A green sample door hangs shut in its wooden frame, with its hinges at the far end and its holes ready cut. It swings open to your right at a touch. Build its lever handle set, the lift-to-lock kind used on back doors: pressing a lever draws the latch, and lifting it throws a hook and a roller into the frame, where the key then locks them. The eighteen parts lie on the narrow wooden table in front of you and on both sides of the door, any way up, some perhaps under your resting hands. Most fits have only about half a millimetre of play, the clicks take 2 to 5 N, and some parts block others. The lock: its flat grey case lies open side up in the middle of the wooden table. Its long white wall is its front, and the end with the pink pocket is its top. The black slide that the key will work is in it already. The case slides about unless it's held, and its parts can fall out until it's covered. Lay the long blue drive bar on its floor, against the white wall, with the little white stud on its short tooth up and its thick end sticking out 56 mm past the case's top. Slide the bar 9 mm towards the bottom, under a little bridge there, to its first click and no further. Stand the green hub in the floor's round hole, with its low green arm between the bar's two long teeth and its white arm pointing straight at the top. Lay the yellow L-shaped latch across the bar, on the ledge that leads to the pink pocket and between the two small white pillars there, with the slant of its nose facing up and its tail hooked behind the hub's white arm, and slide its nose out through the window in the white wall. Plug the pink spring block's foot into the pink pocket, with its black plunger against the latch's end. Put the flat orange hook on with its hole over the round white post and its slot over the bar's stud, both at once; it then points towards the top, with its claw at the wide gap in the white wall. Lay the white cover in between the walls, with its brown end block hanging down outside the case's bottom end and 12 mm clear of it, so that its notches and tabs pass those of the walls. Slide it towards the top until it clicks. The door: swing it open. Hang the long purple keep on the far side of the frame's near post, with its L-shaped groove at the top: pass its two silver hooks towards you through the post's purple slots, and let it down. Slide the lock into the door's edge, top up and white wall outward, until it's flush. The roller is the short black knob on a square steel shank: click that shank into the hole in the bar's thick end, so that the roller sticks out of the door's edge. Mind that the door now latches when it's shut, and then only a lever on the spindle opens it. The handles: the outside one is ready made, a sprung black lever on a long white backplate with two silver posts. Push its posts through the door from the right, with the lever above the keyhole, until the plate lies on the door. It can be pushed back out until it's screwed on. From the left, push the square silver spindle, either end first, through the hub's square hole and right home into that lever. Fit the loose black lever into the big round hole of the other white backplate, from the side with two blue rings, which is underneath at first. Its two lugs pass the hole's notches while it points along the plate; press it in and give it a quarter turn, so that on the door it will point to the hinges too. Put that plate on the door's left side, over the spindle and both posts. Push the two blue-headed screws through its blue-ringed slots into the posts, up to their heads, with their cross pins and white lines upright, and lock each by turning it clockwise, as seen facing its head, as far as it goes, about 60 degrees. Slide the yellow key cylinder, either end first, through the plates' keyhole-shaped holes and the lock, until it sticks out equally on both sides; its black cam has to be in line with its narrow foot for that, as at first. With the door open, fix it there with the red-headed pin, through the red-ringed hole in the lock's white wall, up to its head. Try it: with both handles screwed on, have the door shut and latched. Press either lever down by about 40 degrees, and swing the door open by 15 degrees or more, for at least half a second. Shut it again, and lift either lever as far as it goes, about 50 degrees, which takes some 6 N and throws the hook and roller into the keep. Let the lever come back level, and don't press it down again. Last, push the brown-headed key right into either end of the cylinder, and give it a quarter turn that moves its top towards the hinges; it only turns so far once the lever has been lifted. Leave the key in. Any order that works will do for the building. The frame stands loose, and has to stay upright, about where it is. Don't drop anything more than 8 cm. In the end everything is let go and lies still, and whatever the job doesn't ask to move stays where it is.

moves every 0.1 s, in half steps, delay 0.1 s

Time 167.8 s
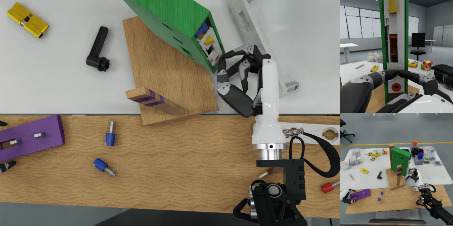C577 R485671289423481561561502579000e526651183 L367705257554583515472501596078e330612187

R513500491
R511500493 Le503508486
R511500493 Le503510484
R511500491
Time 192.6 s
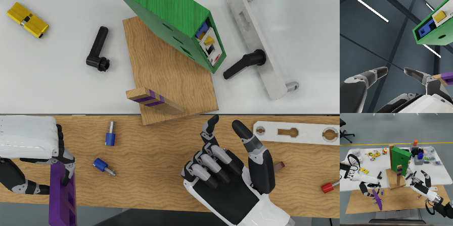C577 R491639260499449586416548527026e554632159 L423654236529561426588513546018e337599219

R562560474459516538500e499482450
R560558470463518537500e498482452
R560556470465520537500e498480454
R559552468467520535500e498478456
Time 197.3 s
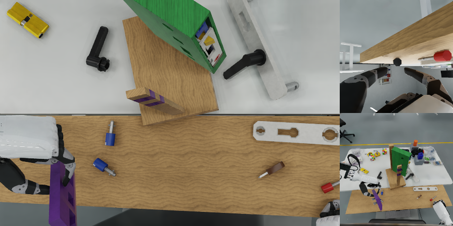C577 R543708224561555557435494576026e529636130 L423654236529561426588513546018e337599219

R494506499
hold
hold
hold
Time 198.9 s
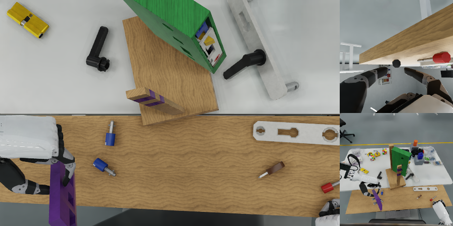C577 R542709224561556556436494576025e527636130 L423653237534560427587511549018e336598217

L470490527494468482490
L470488525494468482490
L470488525492466481490
L472488525492466481490
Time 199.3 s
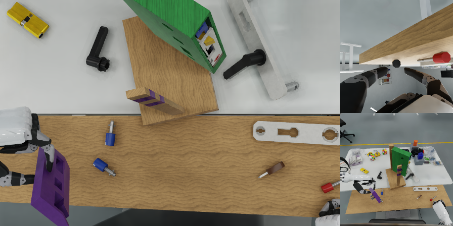C577 R542709224561556556436494576025e527636130 L417650243559550436573501568018e332595209

L474490526494468482490
L478490526494468482490
L485492532494468482490
L489494535492468483490e494514480
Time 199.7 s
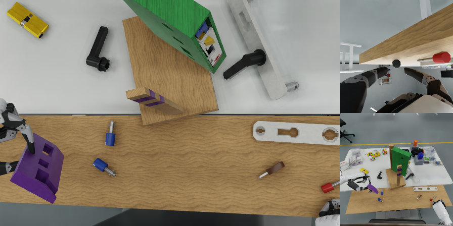C577 R542709224561556556436494576025e527636130 L413647251579538451554495584018e330594204

L500494542492468481490e497526486
L509496549494468480490
L523500554494470482490
L533500557494472482490
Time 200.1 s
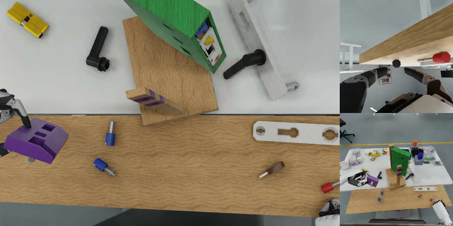C577 R542709224561556556436494576025e527636130 L414645262592525471532494595018e330599203

L530498539497482486490
L535498535497482486490
L546500544497474484490
L541500528497482488490e514550503
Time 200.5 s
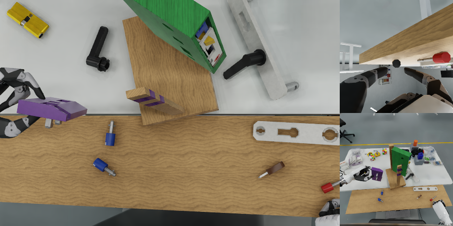C577 R542709224561556556436494576025e527636130 L421645272598514487514494599018e333608205

L546502520497482486490e518558500
L557504527496474482490
L547502514495484486490
L549502508497484486490
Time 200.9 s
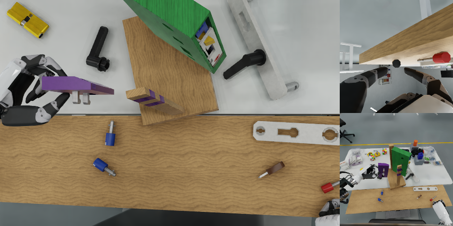C577 R542709224561556556436494576025e527636130 L430646277600505501499496600018e338620207

L562506514497474484490
L555504503495482486490
L546500500497490490490
L545502504499488492490e543556490
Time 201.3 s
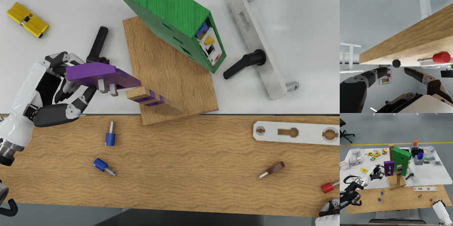C577 R542709224561556556436494576025e527636130 L439647279599496516484499599018e345631208

L544502502499490492490e545558484
L531502505497490492490
L518500502498494496490
L518498498
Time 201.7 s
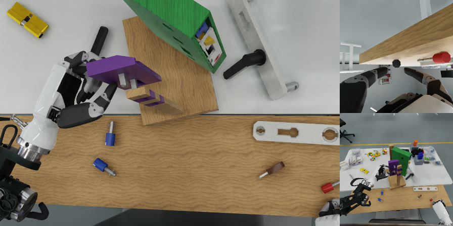C577 R542709224561556556436494576025e527636130 L446648280597493522478501597018e352639206

L520496498e522526482
L520496498e524530476
L510502501
L512500501
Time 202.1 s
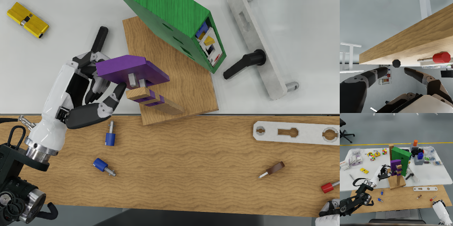C577 R542709224561556556436494576025e527636130 L449648280597492522478501597018e356643204

L514498501
L516498499e524522480
L510498499e520520478
hold
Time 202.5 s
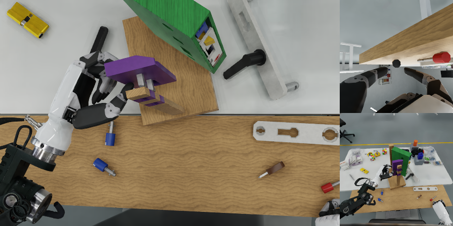C577 R542709224561556556436494576025e527636130 L452648279597492522478501598018e358645202

hold
hold
Le516516476
Le530528455
Le530524457
